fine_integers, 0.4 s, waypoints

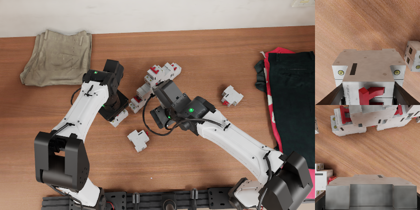R 298 -5 159, 40 25 -88, 53 -85 0, 76. L 311 175 102, -4 1 -100, 70 -71 -3, 43. Camera 28 24 904, 36 0 -93, -4 -100 -1
29777,-514,15863,-28095,-8059,-7003,7639,31074,17549,10249,-28895,-11854,478,4330

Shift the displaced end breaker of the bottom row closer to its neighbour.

29763,-516,15854,-28096,-8061,-7000,6500,30964,17568,9123,-29344,-10998,209,3230
